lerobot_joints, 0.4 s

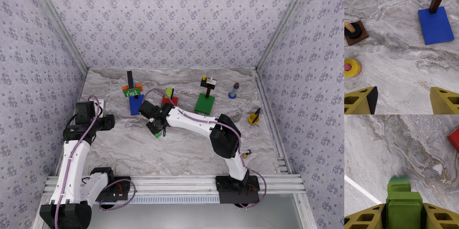R joints 59 116 97 -52 8 16, 261 80 98, 29 18 -94, 65 -76 5, 31. L joints 0 50 51 -51 1 1, 250 312 199, 64 1 -77, 2 -100 0, 53. Camera -169 -1 957, 50 0 -86, 0 -100 -1
{"right_j1.pos": 58.6, "right_j2.pos": 116.4, "right_j3.pos": 97.0, "right_j4.pos": -52.2, "right_j5.pos": 8.3, "right_j6.pos": 15.7, "right_grip.pos": 33, "left_j1.pos": 0.4, "left_j2.pos": 49.6, "left_j3.pos": 51.2, "left_j4.pos": -51.2, "left_j5.pos": 0.9, "left_j6.pos": 0.7, "left_grip.pos": 57}

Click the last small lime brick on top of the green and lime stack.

{"right_j1.pos": 58.6, "right_j2.pos": 116.2, "right_j3.pos": 96.9, "right_j4.pos": -50.8, "right_j5.pos": 6.0, "right_j6.pos": 15.8, "right_grip.pos": 21, "left_j1.pos": 0.4, "left_j2.pos": 49.6, "left_j3.pos": 51.2, "left_j4.pos": -51.2, "left_j5.pos": 0.9, "left_j6.pos": 0.7, "left_grip.pos": 58}
